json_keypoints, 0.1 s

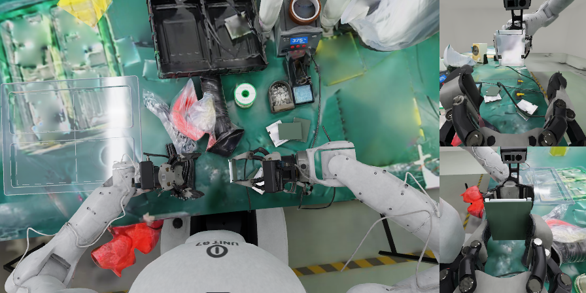R 248 -39 246, -6 99 -16, 100 6 -2, 52. L 235 54 216, 9 -92 39, -100 -9 1, 94. Camera 287 -13 977, 3 2 -100, -1 -100 -2
{"right": {"points": [255.3, -157.0, 264.9, 211.4, -41.0, 246.6, 283.7, -36.5, 245.3]}, "left": {"points": [225.0, 163.8, 169.2, 178.6, 48.7, 216.6, 292.1, 59.0, 215.5]}}

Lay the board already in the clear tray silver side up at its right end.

{"right": {"points": [254.1, -150.0, 265.9, 228.8, -32.9, 248.2, 260.6, -30.5, 247.8]}, "left": {"points": [224.8, 163.9, 169.0, 178.7, 48.9, 216.5, 291.8, 59.0, 215.2]}}
